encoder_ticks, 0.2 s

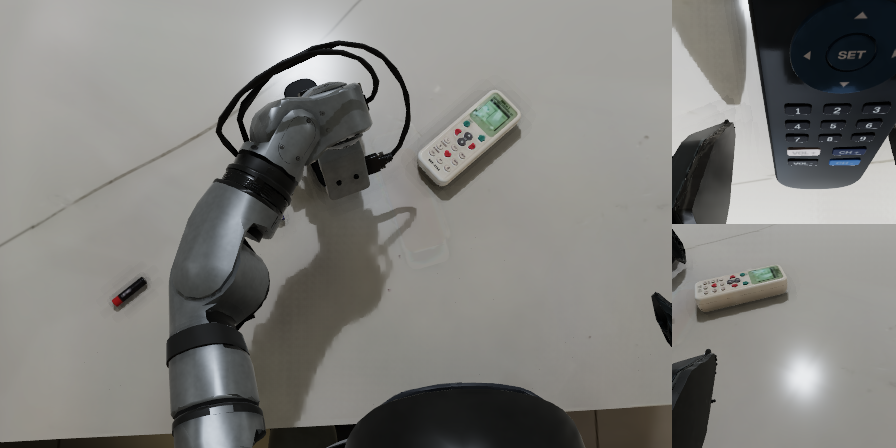R joints 15 -15 -70 -39 24 48 79, 171 -277 136, 88 39 -26, 38 -92 -7, 80. L joints -81 24 -55 48 58 -37 -66, 406 78 20, 39 12 -91, -31 95 0, 63. Camera 107 67 733, 22 -1 -97, -4 -100 0
2224,1873,1254,1605,2317,2597,2948,80,1129,2322,1420,2590,2712,1631,1300,63

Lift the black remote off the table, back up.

2224,1873,1254,1605,2317,2597,2948,80,1136,2325,1415,2580,2715,1637,1298,22
